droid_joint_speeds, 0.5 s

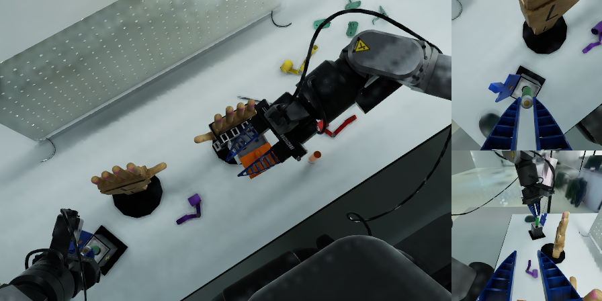R joints -29 -74 37 -107 35 -57 -2, 287 -78 291, -9 95 -31, 100 8 -4, 31. L joints -21 88 -36 -126 -109 -56 -97, 313 274 146, 22 -21 -95, -64 -76 2, 18. Camera 189 9 1055, 17 -10 -98, -53 -85 0

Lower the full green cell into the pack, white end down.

[0.21, 0.67, -0.11, 0.44, -0.31, -0.48, -0.48, 0.69, 0.54, 0.02, 0.52, 0.16, 1.42, 0.58, 1.53, 0.95]
